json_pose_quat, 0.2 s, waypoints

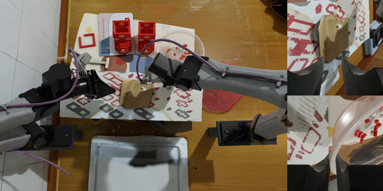R 234 -143 64, 41 -3 -91, 91 1 41, 8. L 167 135 81, 35 -78 -51, -23 -60 77, 30. Camera 15 12 724, 19 0 -98, -2 -100 0
{"right": {"position": [0.234, -0.143, 0.064], "rotation": [0.158, 0.691, 0.692, 0.137], "gripper": 0.008}, "left": {"position": [0.167, 0.135, 0.081], "rotation": [0.446, 0.869, -0.023, 0.213], "gripper": 0.030}}

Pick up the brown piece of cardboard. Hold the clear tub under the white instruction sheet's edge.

{"right": {"position": [0.237, -0.145, 0.056], "rotation": [0.148, 0.693, 0.694, 0.128], "gripper": 0.000}, "left": {"position": [0.170, 0.129, 0.098], "rotation": [0.460, 0.858, -0.039, 0.224], "gripper": 0.031}}
